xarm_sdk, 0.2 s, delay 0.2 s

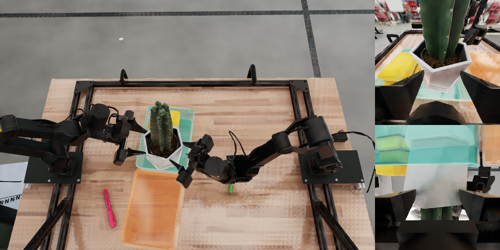R 23 43 113, 50 83 -25, -86 52 0, 70. L 60 162 114, -7 -89 -44, -100 8 0, 71. Camera -317 -10 1010, 45 2 -90, 1 -100 -2
right.set_servo_cartesian([22.9, 42.6, 112.7, -179.8, 75.8, -120.9])
right.set_gripper_position(751)
left.set_servo_cartesian([60.5, 161.8, 114.5, -179.8, -63.8, -95.0])
left.set_gripper_position(761)

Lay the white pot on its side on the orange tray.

right.set_servo_cartesian([26.0, 47.2, 137.7, -184.7, 77.0, -125.7])
right.set_gripper_position(750)
left.set_servo_cartesian([60.0, 157.0, 138.4, -178.1, -65.1, -97.3])
left.set_gripper_position(753)
